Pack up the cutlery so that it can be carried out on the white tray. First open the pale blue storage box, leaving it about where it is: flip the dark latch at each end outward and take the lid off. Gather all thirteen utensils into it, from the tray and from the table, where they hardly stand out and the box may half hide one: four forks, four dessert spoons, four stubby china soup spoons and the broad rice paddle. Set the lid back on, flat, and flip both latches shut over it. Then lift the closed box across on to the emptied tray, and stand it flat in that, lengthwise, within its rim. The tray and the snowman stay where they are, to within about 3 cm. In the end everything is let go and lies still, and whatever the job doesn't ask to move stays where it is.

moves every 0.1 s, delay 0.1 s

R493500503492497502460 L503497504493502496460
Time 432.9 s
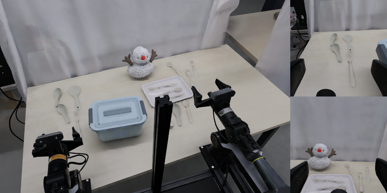C546 R560645406468489594595492531100 L416665360466523591594505534100

R486500506484493503460 L507494507487504492460
R473501509473489504460 L511490515478506487460
R464502510467486505467 L514488521474507484467
R457505511463487504480 L517491529469506483480
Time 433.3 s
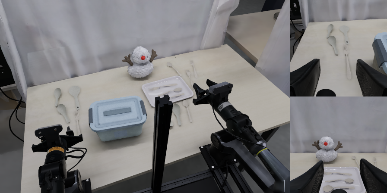C546 R555645408461506592592500539048 L418663362472542587596504529048

R454507510462489502493 L518495533467505484493
R453511508461492499500 L519503538466504487500
R467509505473497498500 L512504526477502493500
R467512505473499495500 L515508528476502494500
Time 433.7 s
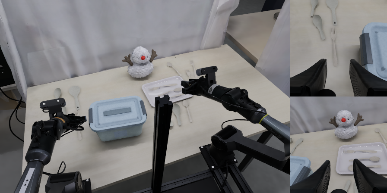C546 R540647410448540576586521547034 L423662373487573567597496523035

R460517504471501490500 L518514530473501495500
R448523501465500487500 L522519536470502496500
R442531493465504483500 L520520531474501498500
R442536489468506478500 L517520524478500500500
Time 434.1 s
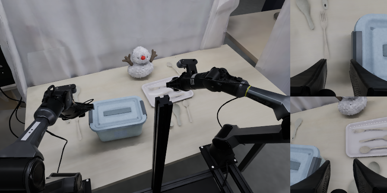C546 R525652411454568557588526540034 L429667383493591542598497521035

R445539482474509475500 L510512514487500501500
R452540480480511474500 L505505506493500501500
R464533481488510477500 L501501502
R474527484492509481500
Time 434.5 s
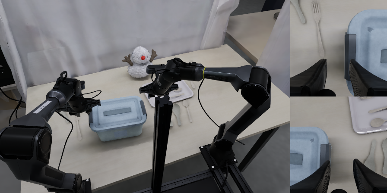C546 R506665406479591535596512526034 L433671387493596528598501521035

R487515491497506488500
R496507496499503493500
R501501500500501497500
R502500502
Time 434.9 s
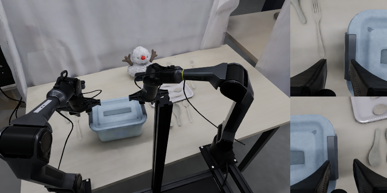C546 R501671402492595531598501521034 L433671388493596527598501521035

R501500502
R501500502
R501500502
hold
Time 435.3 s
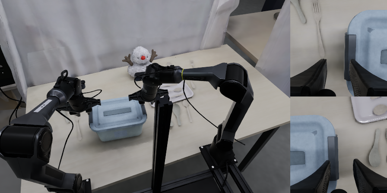C546 R501670402492595531598501521034 L433671388493596527598501521035

hold
hold
hold
R501503501 L500503504
R502507502 L500505507
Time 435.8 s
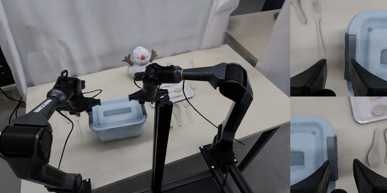C546 R501670402493595531598500521034 L433671388493596527598501521035

R503510503 L500507509
R504512502 L500506509
R501514502 L499506508
R499515501 L499507506
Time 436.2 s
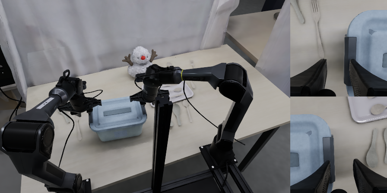C546 R502673403495595531598499521034 L433673389493596525598502521035

R499514501 L499507504
R499513501 L499508501
R499512501 L499509500
R499511501 L499509499
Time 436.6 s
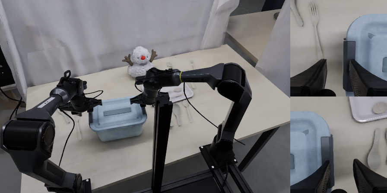C546 R502676403495595531598498521034 L433675391493596527598501520035

R499510501 L499508500
R500510500 L499507499
R500509500 L499506499
R501508499 L499505499
